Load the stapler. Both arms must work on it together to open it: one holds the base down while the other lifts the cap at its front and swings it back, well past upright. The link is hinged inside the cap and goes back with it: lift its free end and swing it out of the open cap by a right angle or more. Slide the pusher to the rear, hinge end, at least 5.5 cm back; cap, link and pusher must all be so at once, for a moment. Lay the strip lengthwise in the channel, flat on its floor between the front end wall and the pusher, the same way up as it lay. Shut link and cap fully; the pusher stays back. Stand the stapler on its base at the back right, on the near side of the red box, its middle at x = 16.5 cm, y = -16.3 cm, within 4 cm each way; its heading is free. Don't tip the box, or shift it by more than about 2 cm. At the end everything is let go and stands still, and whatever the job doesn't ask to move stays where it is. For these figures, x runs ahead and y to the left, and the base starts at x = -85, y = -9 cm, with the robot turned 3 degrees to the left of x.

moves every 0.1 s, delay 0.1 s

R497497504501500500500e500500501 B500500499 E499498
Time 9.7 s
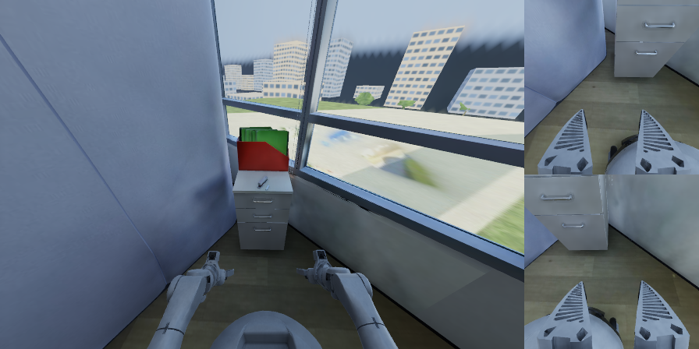C533 R559717348498587549600502501119e550611231 L443716346498586550600501501119e435611227 E500533

R488489517503499502500e500500505
R474475536507497504500e500501510
R461459555512496505500e501501516
R448443569515495506500e501501520
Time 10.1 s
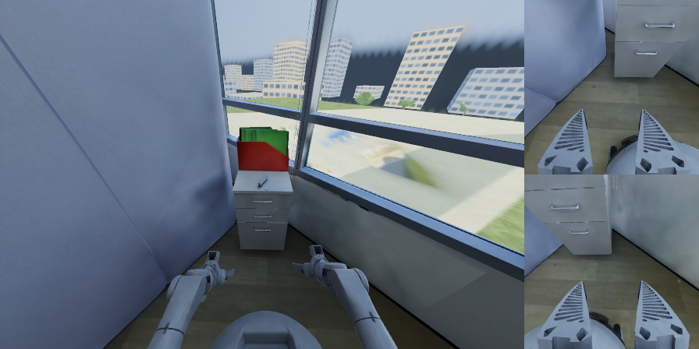C533 R549709359493583556600506504119e550611235 L443716346498586550600501501119e435611227 E500533

R438428577517493508500e501501527
R428411582520492509500e502500532
R419395581521491511500e502499535
R411381574522490512500e503497539
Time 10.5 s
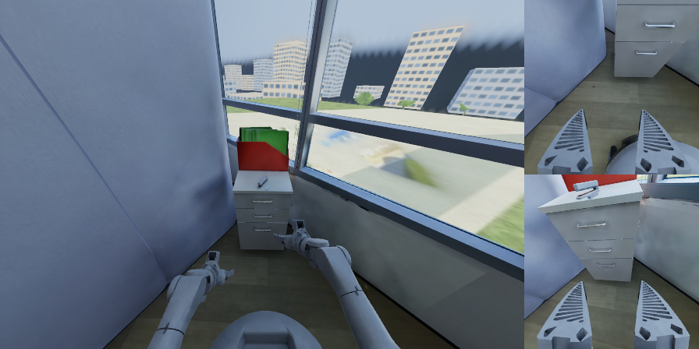C533 R518678388475565572597517518119e550611244 L443717346498586550600501501119e435611227 E500533

R447421545514494507500e502498525
R445415536515494507500e503496526
R416387533518490511500e504494535
R441412525514492509500e503494527
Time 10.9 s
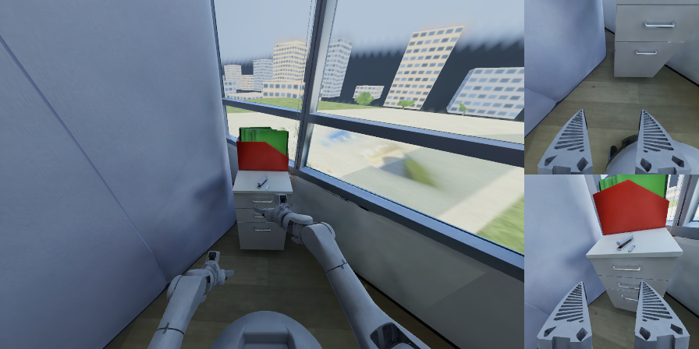C533 R487640403457543580590525535119e551610256 L443717346498586550600501501119e435611227 E500533

R444409516513492508500e503492530
R415387500515487511500e505488538
R441412500512491508500e504491529
R448417492510491508500e506488531
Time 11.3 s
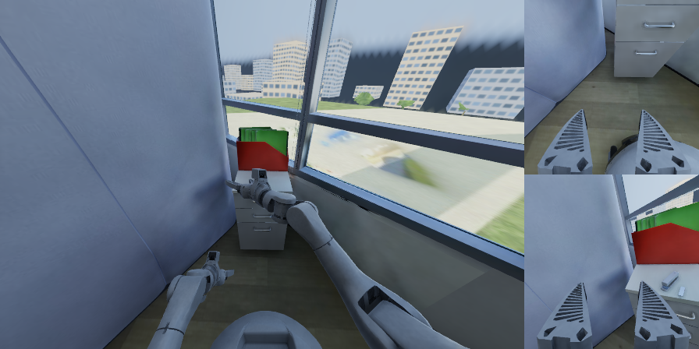C533 R463609404444526578582529549119e552607267 L443717346498586550600501501119e435611227 E500533

R423404470510486510500e507483539
R414391456512483510500e509476547
R425408447509483508500e511472548
R435429440505483505500e513468548
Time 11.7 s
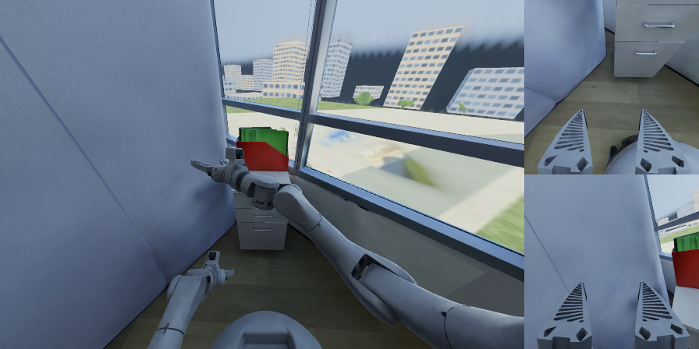C533 R429571385424508564563533571119e555599283 L443717346498586550600501501119e435611228 E500533

R446451438502485501500e514465546
R458472441500487498500e515461544
R470492447498489495500e517458541
R483511457495492491500e518455538
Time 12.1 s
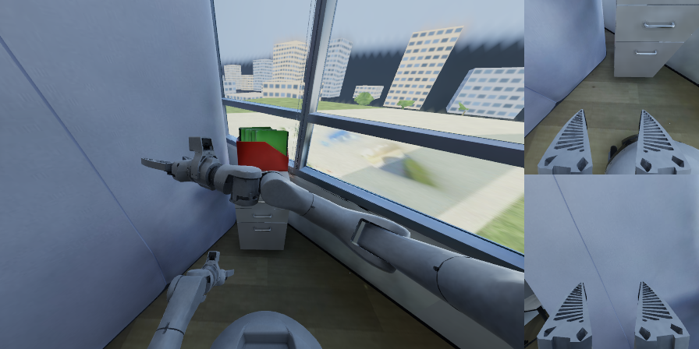C533 R411563361413510548549535580119e560587298 L443717346498586550600501501119e435611228 E500533

R496526468494495488500e518452534
R510538479493499486500e519451530
R524546492492503484500e519450526
R537549504492507482500e519448522
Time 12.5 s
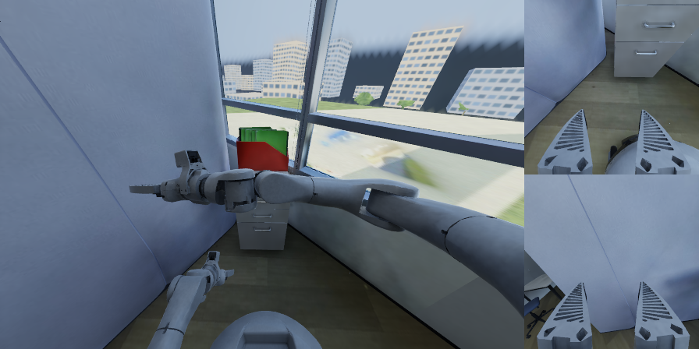C533 R412583346416536540552536577119e568568311 L443717346498586550600501501119e435611228 E500533

R550550515493510481500e519448517
R561548522493512481500e520449513
R570544527493515482500e520451509
R576537530494516483500e519453505
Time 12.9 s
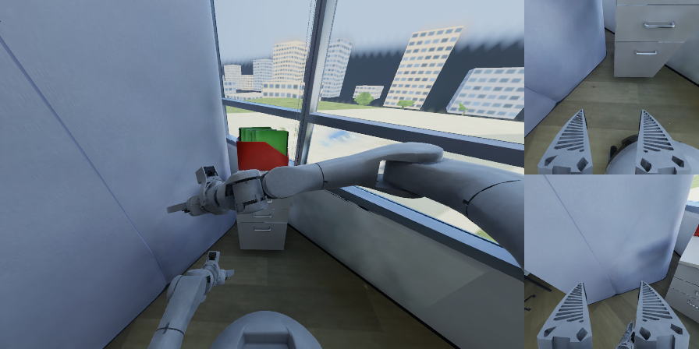C533 R436607352437563545573528563119e575549317 L443717346498586550600501501119e435611228 E500533

R580530530495517484500e518455502
R582522529496518484500e516459499
R580516525497517486500e514462497
R574511521497516488500e514466496
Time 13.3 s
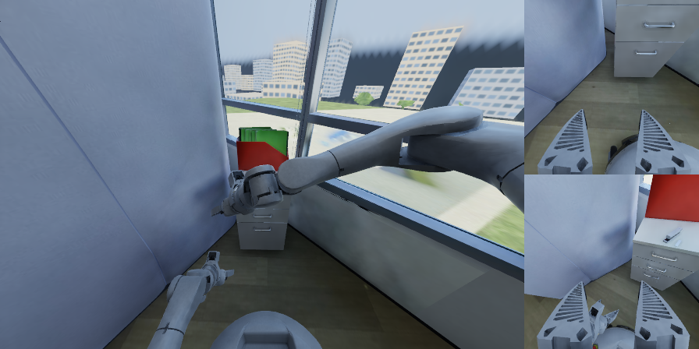C533 R468621362465578551590513541119e582534317 L443717346498586550600501501119e435611228 E500533

R568505518498515490500e511471495
R558501513499513491500e509476495
R547500509499511493500e507481496
R534499506499508495500e505486496
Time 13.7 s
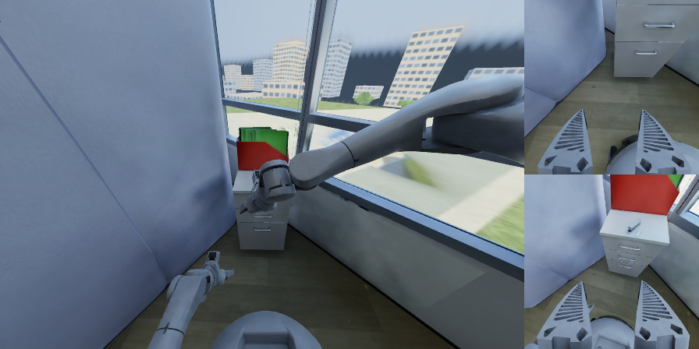C533 R490624367483583553597503525119e586525316 L443717346498586550600501501119e435611228 E500533

R520498504500505497500e503491497
R509498502e502496499
R503499500
R502500499
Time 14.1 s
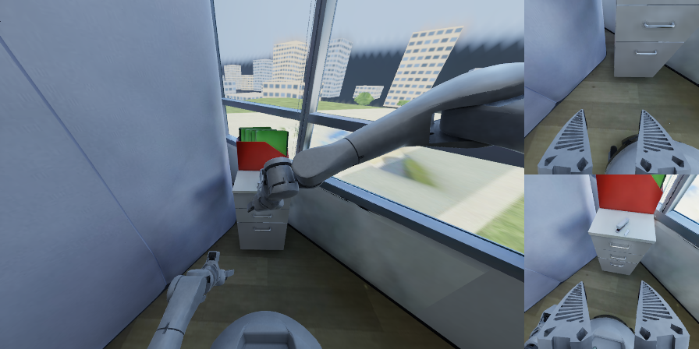C533 R497624368489584554598500519119e587522315 L443717346498586550600501501119e435611227 E500533

hold
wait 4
L514483500506500500460
L527467500511501500460
L535460497513501499460
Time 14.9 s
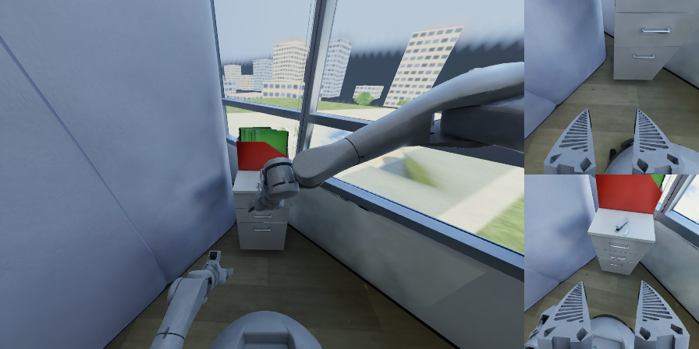C533 R498624368490584554598500519119e587522315 L449710347499582557600501501075e437610222 E500533

L532461496513500499469
L532461496513500499478
L532460496513501500500
L532460497513501500500
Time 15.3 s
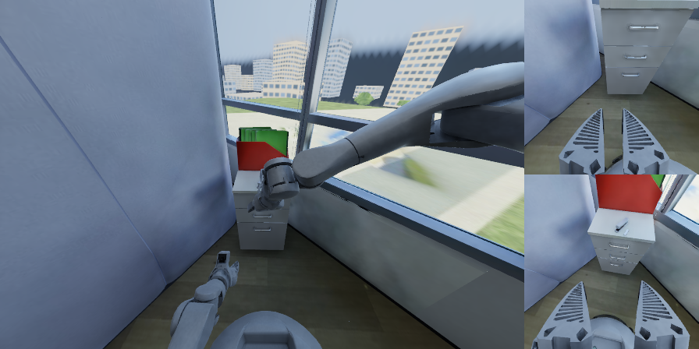C533 R498624368490584554598500519119e587522315 L462694347500570571600501499043e442607209 E500533

L532460497513500499500
L532460497514500499500
L531460497514500500500
L531460497513500500500
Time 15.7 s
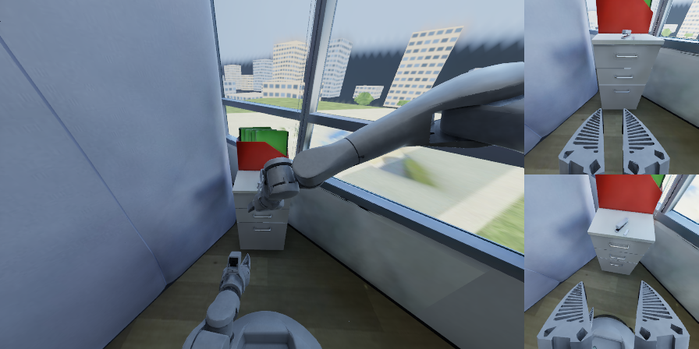C533 R498624368490584554598500519119e587522315 L476677347501555584600500499043e445603201 E500533

L532462497513501499500
L532462497513501499500e500496493
L532462497513501500500
L531461498513501500500
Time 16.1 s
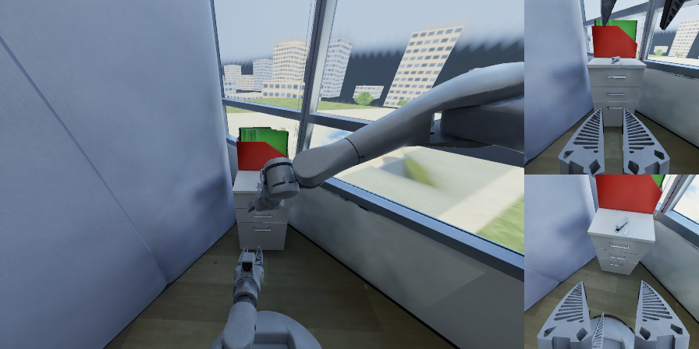C533 R498624368490584554598500519119e587522315 L490661347502538592600500497043e447601197 E500533

L531461498513500500500
L519477498508500500500
L506493500
hold
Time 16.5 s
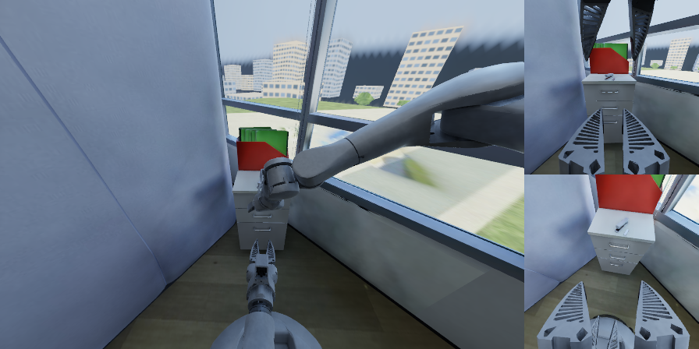C533 R498624368490584554598500519119e587522315 L498651347503527596600500497043e448601198 E500533

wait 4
B503504497
B506508494
B509511492
B512514491
B514516491
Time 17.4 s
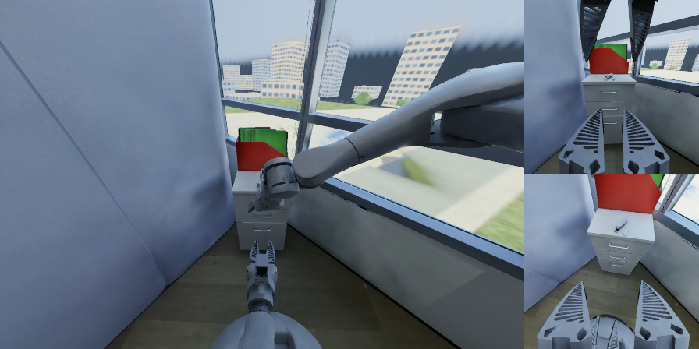C533 R506622368490584554598500518119e594520314 L506649346504527596600500496043e454600198 E500533

B515517490
B515517490
B515517490
B515517490
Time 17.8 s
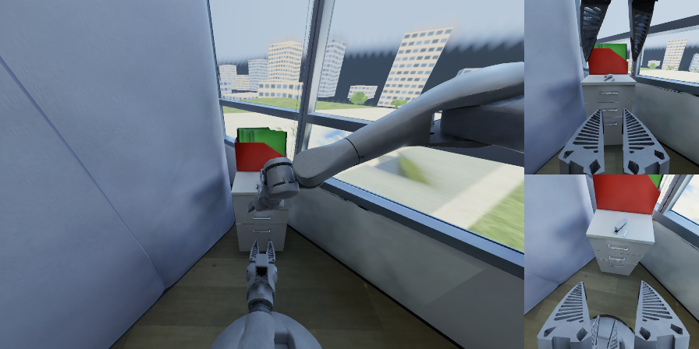C532 R499619370491584554598500518119e587518316 L499647349504527596600500495043e447597200 E500533

B515517490
B515517490
B515517490
B515517490
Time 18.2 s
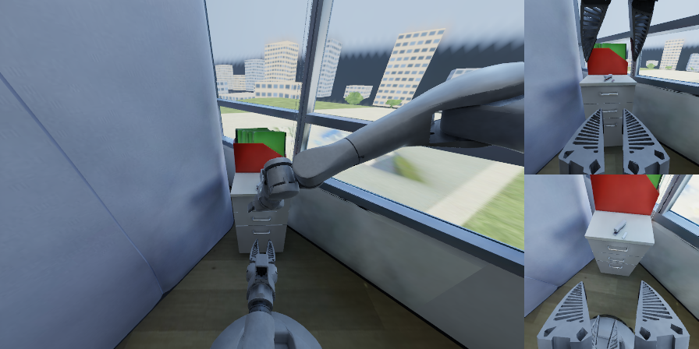C532 R500619370490584554598500518119e589517316 L500646348504527596600500496043e449597200 E500533

B515518490
B515518490
B515518491
B516517490
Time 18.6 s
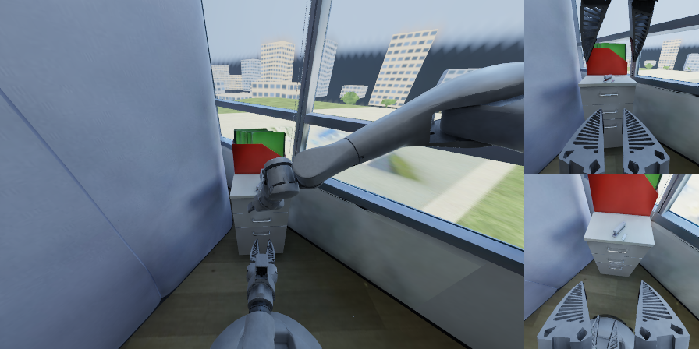C533 R502620368491584554599500517119e589519314 L501647347505527596600500494043e447598199 E500533

B516517490
B516517490
B515517490
B515518490
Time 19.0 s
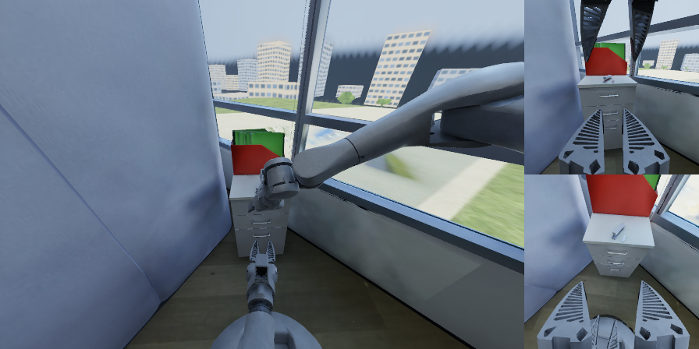C534 R503623373490584554598500518119e592522319 L503650352504527596600500496043e452601203 E500533

B515518490
B515518490
B515517490
B515517490
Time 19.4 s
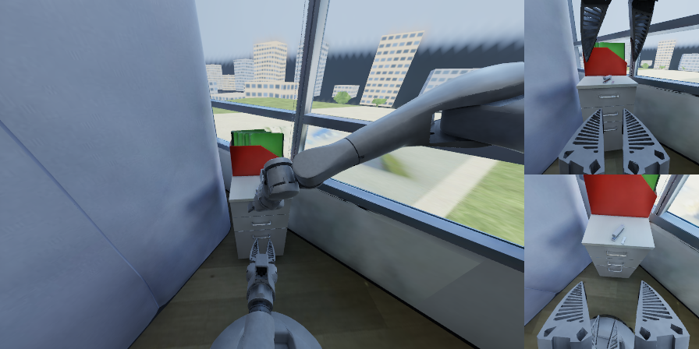C533 R501622370491584554599500517119e589520315 L501649348505527596600500495043e448599200 E500533

B515517490
B515517490
B515518490
B515518491
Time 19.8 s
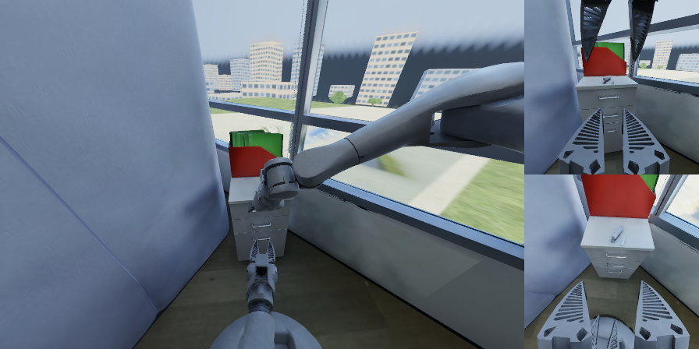C533 R503621369491584554598500517119e591520315 L502648348505527596600500495043e450599200 E500533

B515518491
B515518490
B515517490
B515517490
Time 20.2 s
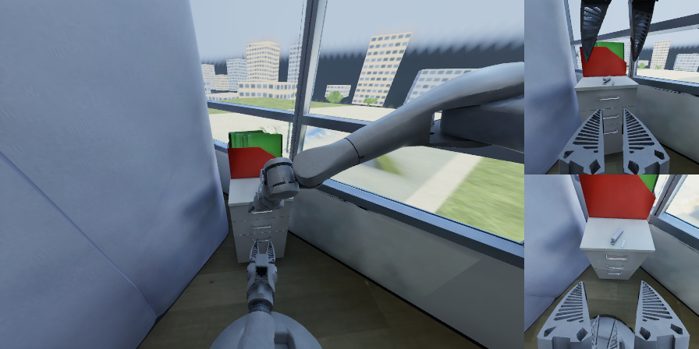C533 R503620368490584554598500518119e591519314 L502647346504527596600500496043e451598198 E500533

B515517490
B515517490
B515518490
B515518490
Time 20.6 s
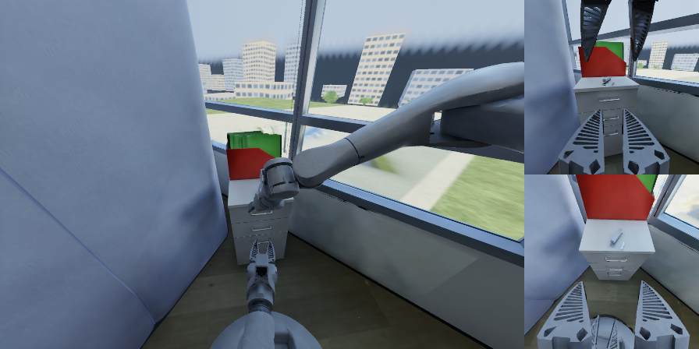C533 R503621369491584554598500517119e591519315 L503648348504527596600500495043e450598199 E500533

B515518490
B515518490
B515517490
B515517490
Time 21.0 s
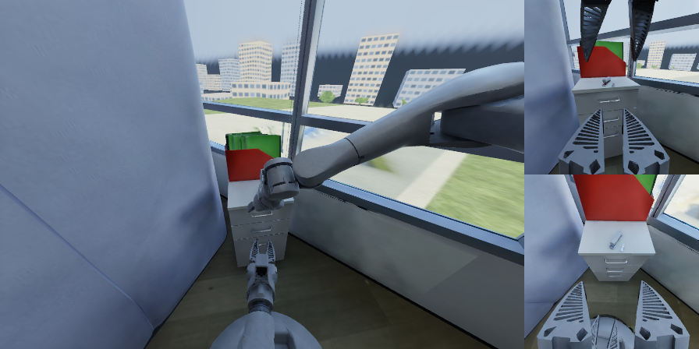C533 R501620368491584554598500518119e589519315 L501648347504527596600500496043e449598199 E500533

B515517491
B515518491
B515518490
B515518490
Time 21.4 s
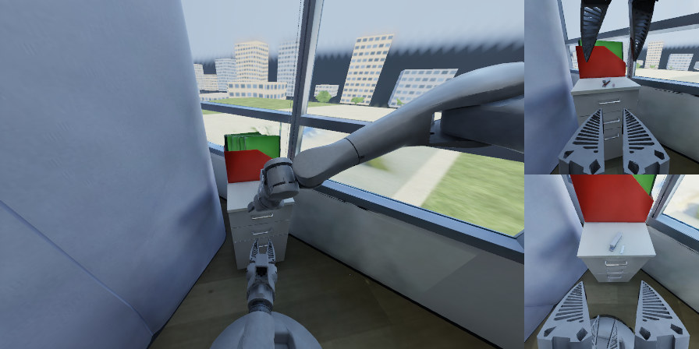C533 R503621369490584554598500519119e592520317 L503648348503527596600500497043e453599199 E500533

B515518490
B515517490
B515517490
B515517490
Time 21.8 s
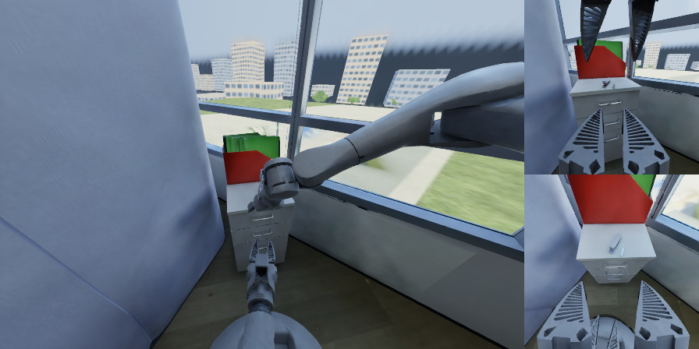C533 R501619368491584554598500518119e589518314 L501646347504527596600500496043e449597198 E500533

B515518490
B515518490
B515518490
B514518490
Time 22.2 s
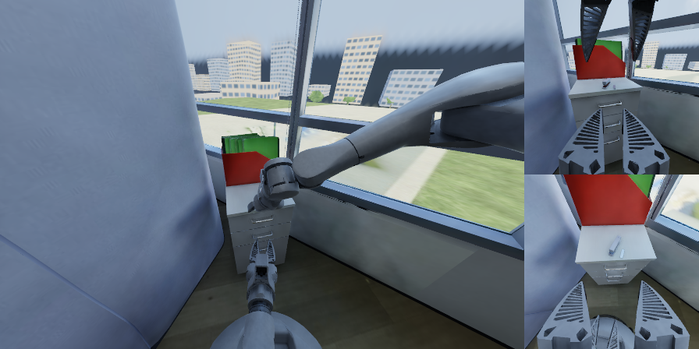C534 R502622368490584554598500518119e591521315 L502649347504527596600500496043e451600198 E500533

B514518491
B514518491
B515518490
B515518490
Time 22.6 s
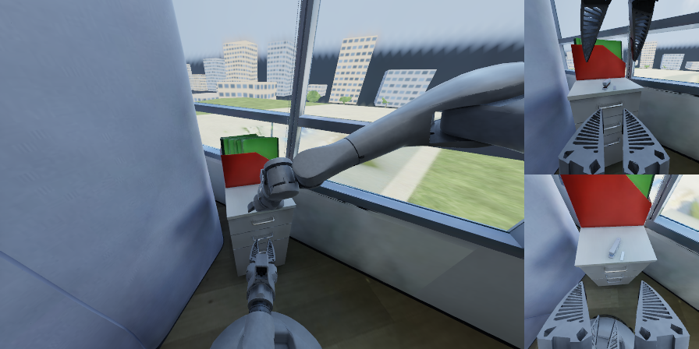C533 R505620365490584554598500518119e594519311 L505647344504527596600500496043e454598195 E500533

B515518490
B515518490
B515517490
B515517490
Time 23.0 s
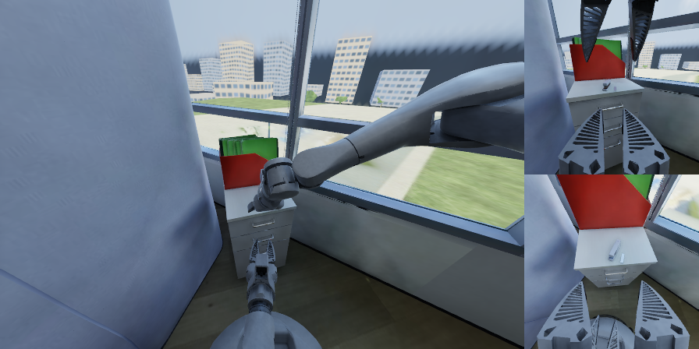C533 R502617368491584554598500518119e590516314 L502644347504527596600500496043e450595199 E500533

B515517490
B515518490
B514518491
B514518490
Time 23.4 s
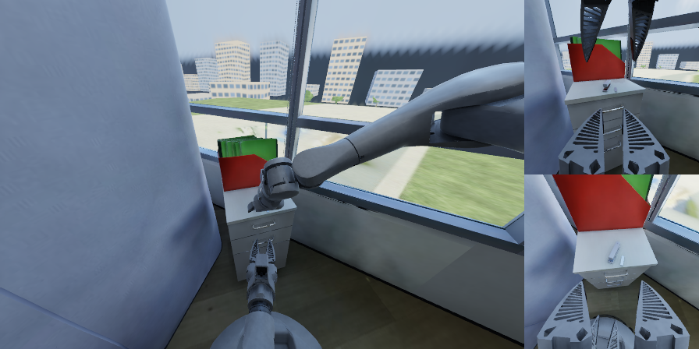C533 R502622370490584554598500518119e591521316 L502649349504527596600500496043e450600200 E500533

B514518490
B515518490
B515518490
B515518490
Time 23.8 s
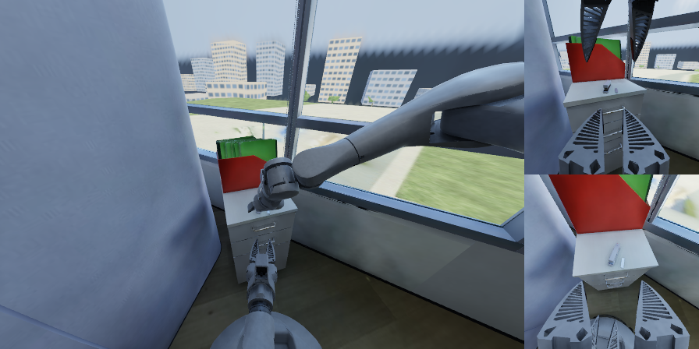C532 R501614368490584554598500518119e590513314 L501641347504527596600500496043e450592198 E500533

B515518490
B515518490
B515518490
B514518491
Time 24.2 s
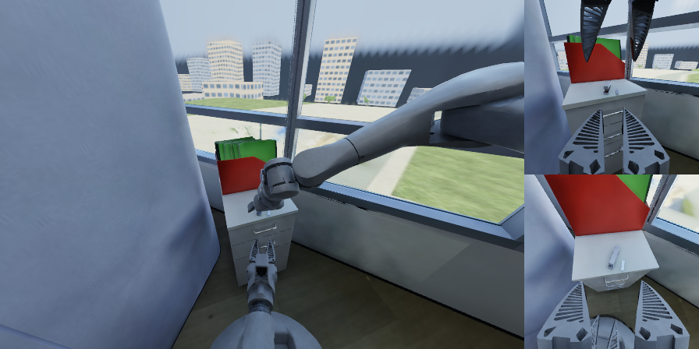C533 R502620370491584554598500518119e590518316 L502647349504527596600500496043e450598200 E500533

B514518490
B514518490
B514518490
B515518490
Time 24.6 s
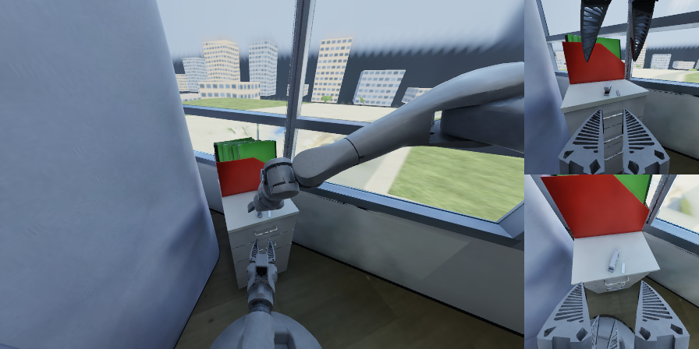C533 R504621367491584554599500517119e592520312 L504648345505527596600500495043e451599197 E500533

B515518490
B515518490
B515518490
B514518491
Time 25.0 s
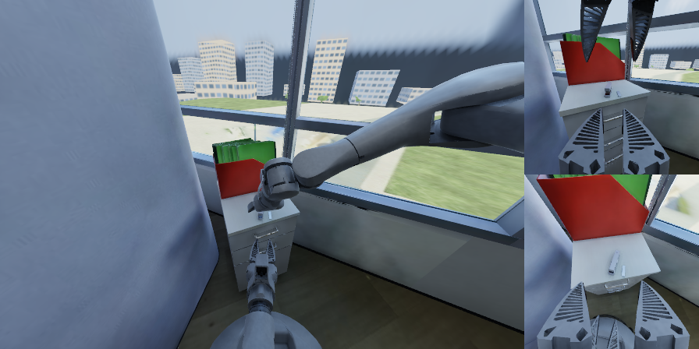C533 R502620368491584554598500518119e591519315 L502648347504527596600500496043e450598199 E500533

B514518490
B514518490
B514518490
B515518490
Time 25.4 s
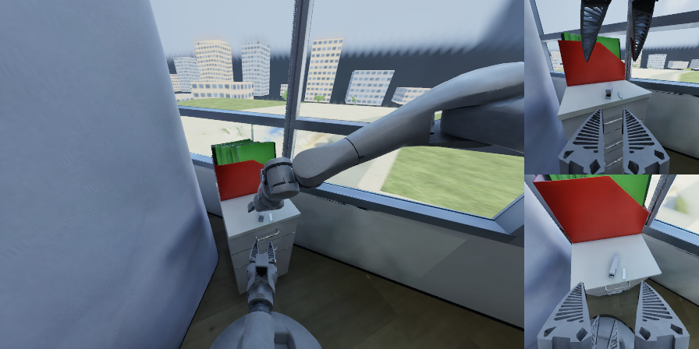C533 R505619369490584554598500518119e593518315 L505646347504527596600500496043e453597199 E500533

B515518490
B515518490
B515518490
B514518490
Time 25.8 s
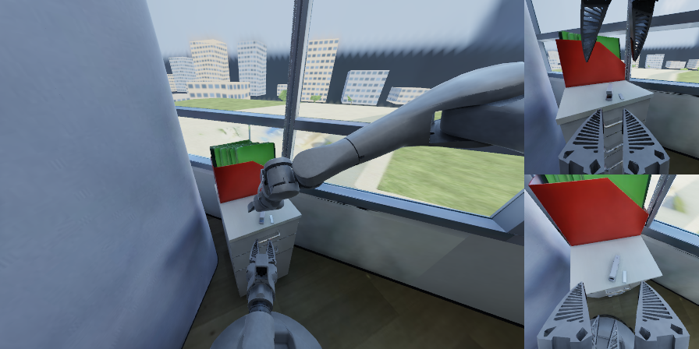C533 R500619366491584554598500517119e588518312 L499646345505527596600500495043e447597196 E500533

B514518491
B514518490
B514518490
B514518490
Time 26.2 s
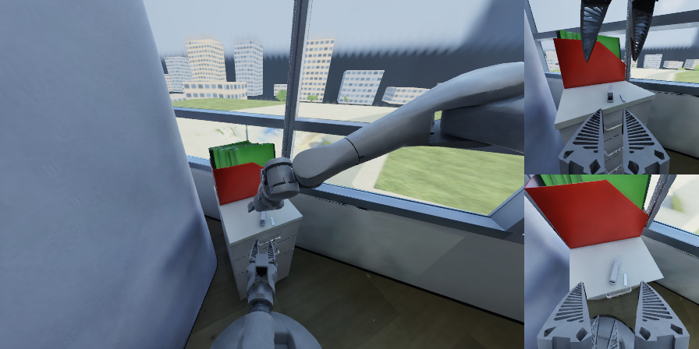C533 R506619372490584554598500518119e595517319 L506646351503527596600500496043e456597202 E500533

B514518490
B515518490
B511514493
B508510496
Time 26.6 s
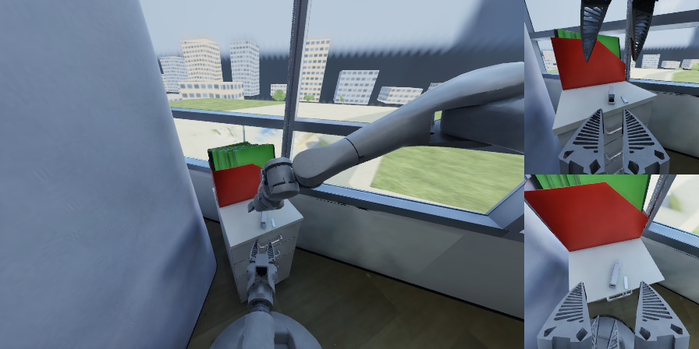C533 R499619366491584554598500518119e587517311 L499646344504527596600500496043e447596195 E500533

B505507498
B503504499
hold
hold
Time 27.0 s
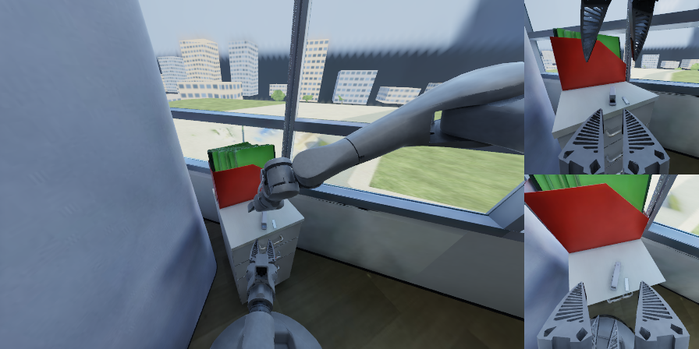C532 R504620369490584554598500519119e593519316 L504647348503527596600500497043e453598199 E500533

hold
R500505503499500500460 L500501505500500500495
R501510505498500500460 L500503510501500500495
R501515504497500500460e491490502 L501504513
R501517503497500500464e488485503 L502503514
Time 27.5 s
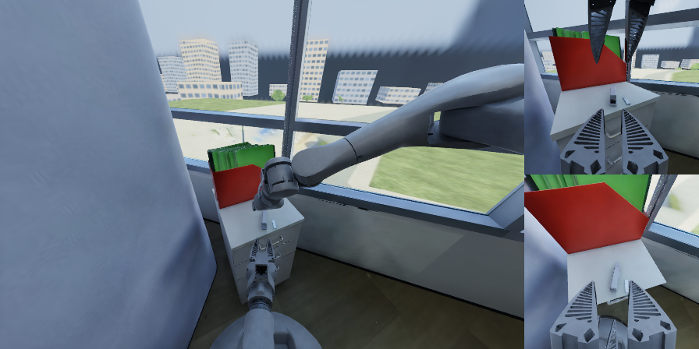C532 R505625370490585551598500518066e592519316 L504648351503526596600501497038e454599201 E500533

R498509509500499500472 L502503514502500499500
R498510508499499500493 L502504514
R499513506e487491503 L501502513
R500516504498500499500e485489503 L501502514502500499500
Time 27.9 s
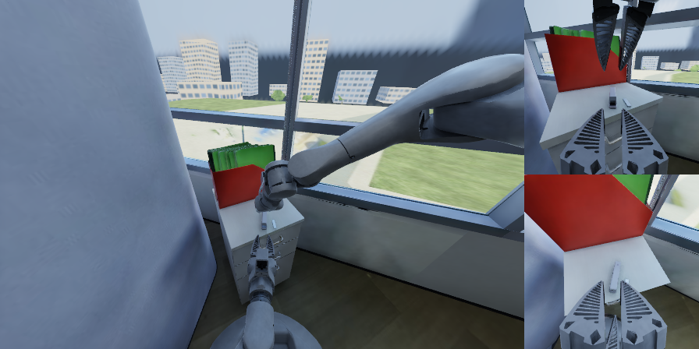C532 R505628373490586550598501519036e589516317 L504650355503525597600500497038e454602206 E500533

R498509508499500499500 L502504514e497507517
R499511507 L502503514
R501515504498500500500 L502501514502500500500
R500516503497499500500e492502502 L502503513
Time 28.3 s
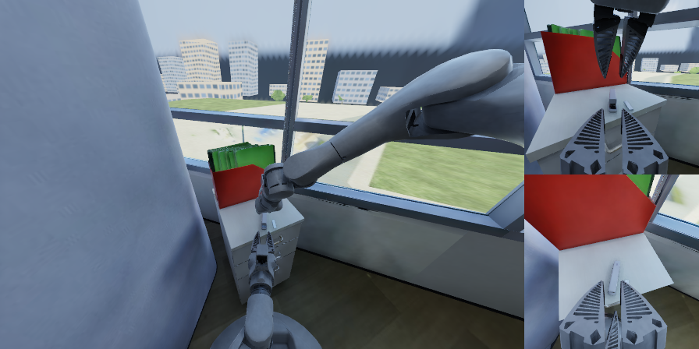C532 R505633376491587549598500518036e585515318 L505651361504523597600500496038e454604212 E500533

R500515503e491501502 L500502513
R499511504498500499500 L500502512501499500500
R499509503 L501501509
R498507499 L500500509
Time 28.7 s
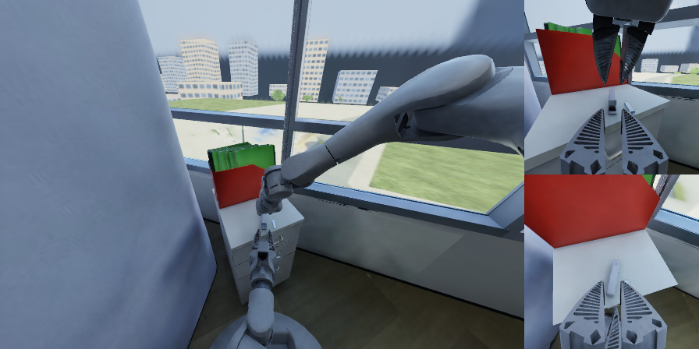C532 R505638378492588547598500518036e583516319 L505652365503522598600500497038e454606216 E500533

R498504497 L499500509e496503511
R498502497 L500501508e495503512
R498502497 L501502507
R499501498 L501502506
